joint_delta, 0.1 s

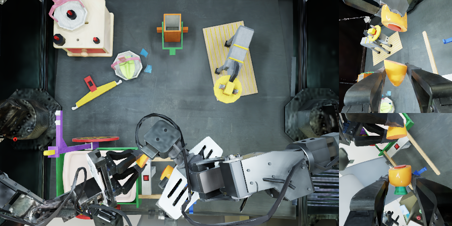R joints 11 7 -25 5 79 57, -122 1 321, -18 42 -89, 68 -60 -42, 30. L joints -39 -12 26 68 60 -49, -93 72 282, 36 -82 -44, -79 -2 -61, 29. Camera -3 0 852, 3 1 -100, 0 -100 -1

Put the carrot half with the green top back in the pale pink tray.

R506486509501500505487 L498490519503499496488
